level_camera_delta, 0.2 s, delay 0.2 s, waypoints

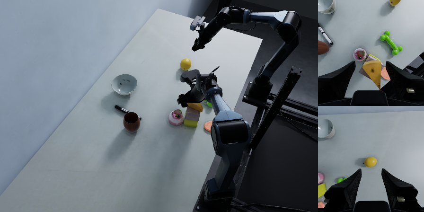R 183 889 1021, -43 88 21, 45 1 89, 54. L 141 918 698, -13 94 32, 93 0 36, 85. Camera 1064, 0 81 59, 100 0 0

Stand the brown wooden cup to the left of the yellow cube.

R500499500500500500501 L449454480501499499504
